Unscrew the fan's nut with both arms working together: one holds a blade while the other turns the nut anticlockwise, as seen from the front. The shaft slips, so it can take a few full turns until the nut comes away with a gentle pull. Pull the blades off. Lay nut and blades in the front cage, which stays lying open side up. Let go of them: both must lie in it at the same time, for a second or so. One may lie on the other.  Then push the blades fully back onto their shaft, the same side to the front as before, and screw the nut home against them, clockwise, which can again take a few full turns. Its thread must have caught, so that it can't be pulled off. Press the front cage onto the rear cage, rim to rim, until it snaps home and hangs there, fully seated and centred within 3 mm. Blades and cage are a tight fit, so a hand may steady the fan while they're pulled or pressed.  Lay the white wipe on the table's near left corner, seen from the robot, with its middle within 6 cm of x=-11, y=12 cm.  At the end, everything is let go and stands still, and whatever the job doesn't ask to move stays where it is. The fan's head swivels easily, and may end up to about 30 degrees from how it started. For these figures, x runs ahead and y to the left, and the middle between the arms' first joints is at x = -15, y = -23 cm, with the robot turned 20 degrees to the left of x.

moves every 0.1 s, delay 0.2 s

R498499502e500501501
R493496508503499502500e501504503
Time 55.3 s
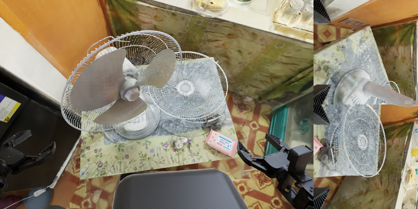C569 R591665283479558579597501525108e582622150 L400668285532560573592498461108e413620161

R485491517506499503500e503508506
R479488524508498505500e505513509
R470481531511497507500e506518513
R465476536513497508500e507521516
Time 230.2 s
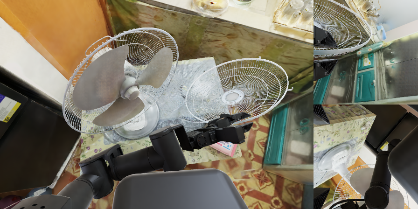C569 R541669230421519558531431566109e639590213 L589655294590528533526527407024e456657245

L499477497495498496490
L499478496495499496490e503498503
L499483498497499497490e500497508
L498482500498499497490
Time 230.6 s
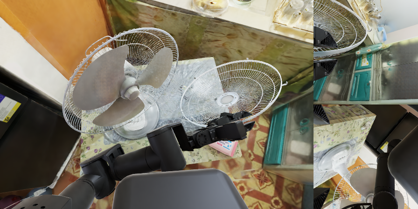C569 R541669230421519558531431566109e639590213 L588649293590528533529519406024e457656245

L495482500496498497490
L495480498495498496490
L496479497495499495490e501499502
L496480498495498496490e500498505
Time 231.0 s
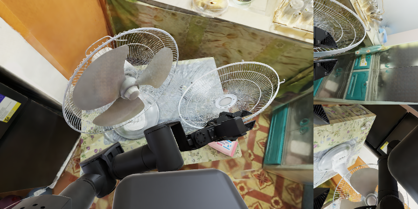C569 R541669230421519558531431566109e639590213 L586645292590528534532513406023e457656246

L494481500496498497490
L496483500498499497490
L497483497497499496490
L494484497495498496490
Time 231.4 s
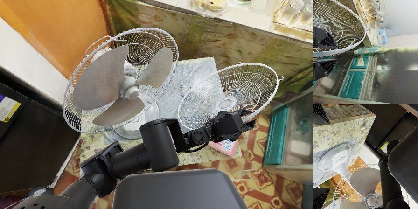C569 R541669230421519558531431566109e639590213 L583639292590527534534505406023e458656246

L493482497495498496490e500499502
L493482498495498496490e498498505
L491483500496498497490
L491482500496498496490
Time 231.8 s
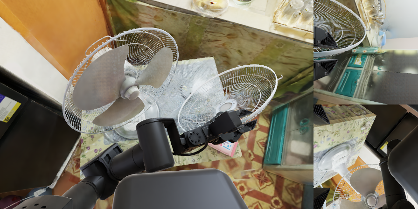C569 R541669230421519558531431566109e639590213 L581635290590527535537497407023e459657244

L496484497496499496490
L494486498496499496490e498499503
L492486499496498496490
L490484500496498496490
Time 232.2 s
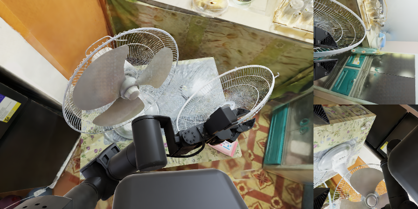C569 R541669230421519558531431566109e639590213 L577631289590526535539490408023e459657244

L490485498495498496490e498500500
L490484498496498496490
L490485499496498496490
L492486498496499496490
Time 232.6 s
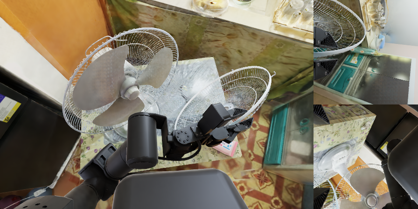C569 R541669230421519558531431566109e639590213 L573627289590525537541483411023e458657243

L492487498496499496490e495500502
L490488498496498496490e493500502
L488488499496498496490
L488488499496498496490
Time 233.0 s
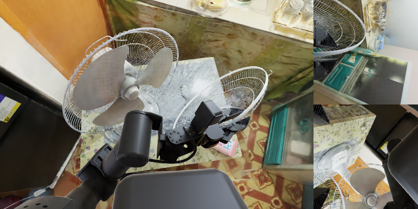C569 R541669230421519558531431566109e639590213 L569624288590524537543476413022e457658243

L489488498496498496490e491500501
L489487497496499495490e486499505
L489489498496499496490
L488489498496498496490
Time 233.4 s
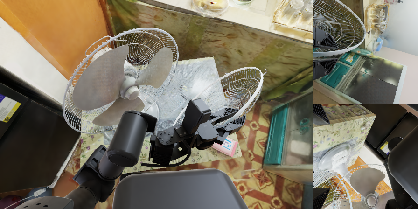C569 R541669230421519558531431566109e639590213 L563620287590522538544468416021e453658242

L488489497496499496490e483499504
L488490496496499496490e476497508
L488492498497499497481
L488490496497499496481
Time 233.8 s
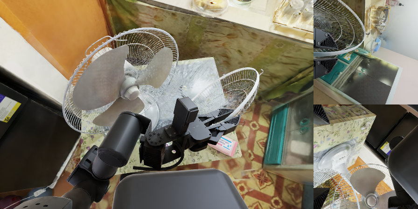C569 R541669230421519558531431566109e639590213 L558618287590520540545461419019e449658241

L487490498496498496482e478497502
L487492497496498496490e473495504
L491494497498500497490
R499499502501500499500 L491493496498500497490
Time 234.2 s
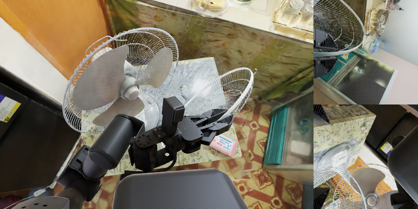C569 R541669230421519558531431566109e639590213 L553615286589518541545455423018e441657241

R499498503 L488493497497499496490
R498498503502501500500 L487493498496499496490e479497495
R499498504 L487493497496499496490e478496496
R497498504 L487493497497499496490
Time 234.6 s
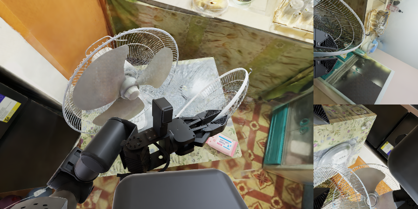C569 R541668231421519558530429564109e639590213 L548613285590516541543450425018e435657239

R497497504501501501500 L486493496497499495490
R497497505 L486494497497499496490
R497497505502501500500 L488494497497499496490
R496496507503501500500 L488493498497500496490
